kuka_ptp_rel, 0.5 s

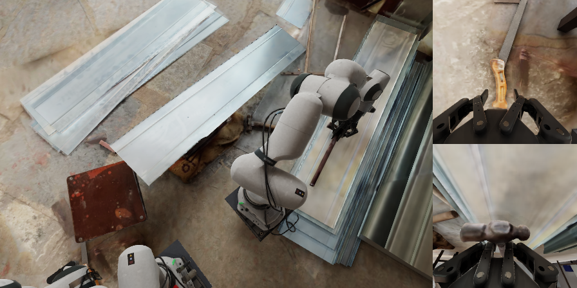R joints -66 58 -29 -85 11 99 -27, -46 -767 129, -22 61 -76, -94 -33 0, 23. L joints 64 36 -11 -153 -29 190 86, 190 547 46, 3 -2 -100, -5 -100 1, 68. Camera -17 -17 1343, 25 -21 -94, -64 -77 0

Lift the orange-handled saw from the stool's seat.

R: PTP_REL {A1 -0.22, A2 0.83, A3 0.30, A4 0.44, A5 0.18, A6 0.40, A7 0.12}
R: GRIP(0.0)
L: PTP_REL {A1 0.82, A2 2.87, A3 -0.20, A4 1.33, A5 0.88, A6 1.57, A7 -0.01}
L: GRIP(68.2)
